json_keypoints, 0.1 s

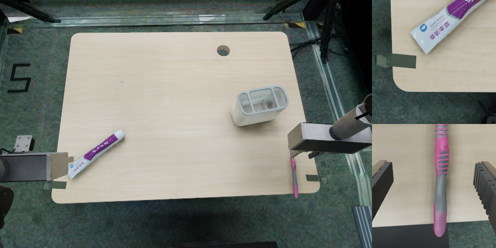R 410 -243 87, -5 0 -100, -10 -99 0, 45. L 395 406 209, 30 1 -95, -1 -100 -1, 92. Camera 246 129 807, 35 -6 -93, -5 -100 4
{"right": {"points": [415.9, -243.7, 206.4, 413.8, -211.3, 86.5, 407.2, -275.5, 86.6]}, "left": {"points": [358.3, 405.3, 323.3, 394.0, 350.3, 208.2, 395.3, 462.3, 209.6]}}

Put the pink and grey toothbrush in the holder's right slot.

{"right": {"points": [417.7, -245.6, 204.3, 414.8, -213.0, 84.4, 408.2, -277.4, 84.6]}, "left": {"points": [359.2, 406.9, 324.2, 395.1, 352.1, 209.2, 396.1, 464.1, 210.6]}}
